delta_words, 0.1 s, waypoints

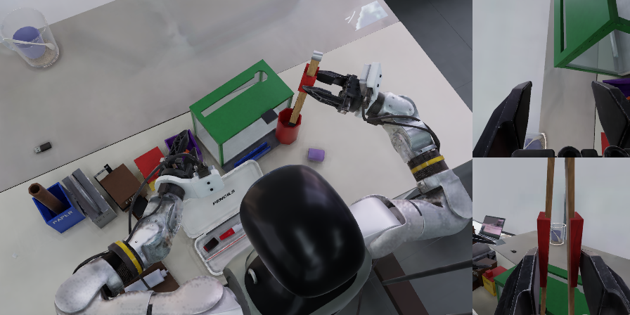R 136 720 449, -94 -13 31, 31 0 95, 28. L -90 809 364, 20 25 95, 25 92 -30, 47. Camera 968, 0 92 38, 100 0 0

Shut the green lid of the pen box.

R left 3 down 2 away 4 tipaway 0 close 28 L left 17 down 6 near 30 tipnear 10 cw 1 tipright 6 open 1
